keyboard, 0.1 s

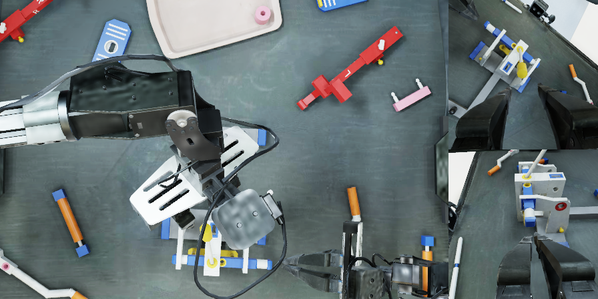R 114 776 -153, -94 34 6, 7 1 100, 0. L -20 635 -58, 7 82 -56, -78 -31 -54, 30. Camera 871, 2 100 3, 100 -2 0

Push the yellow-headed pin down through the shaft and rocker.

L> f2 s2
